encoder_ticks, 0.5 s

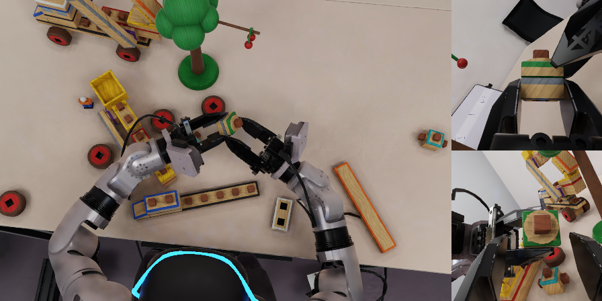R joints -29 -30 13 3 64 23 39, 332 -27 137, 50 85 18, 78 -35 -52, 53. L joints -40 40 -34 6 -7 -22 -23, 340 -8 138, 49 -87 -1, -62 -34 -70, 31. Camera 75 -31 917, 27 2 -96, 9 -100 0
1721,1706,2198,2078,2781,2306,2491,53,1594,2504,1656,2121,1973,1799,1792,31

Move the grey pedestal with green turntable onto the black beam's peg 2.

1686,1727,2215,2098,2762,2305,2466,53,1594,2504,1656,2121,1973,1799,1792,0
